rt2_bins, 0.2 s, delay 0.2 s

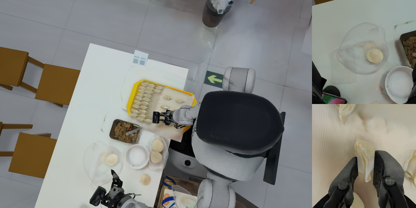R 271 -47 34, 50 10 -86, 20 -98 0, 20. L 461 346 352, 80 -23 -56, -27 -96 1, 120. Camera 289 85 1365, 3 -15 -99, -97 -26 1

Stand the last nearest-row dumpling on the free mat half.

0 128 128 128 128 127 128 182 128 128 128 128 128 128 0
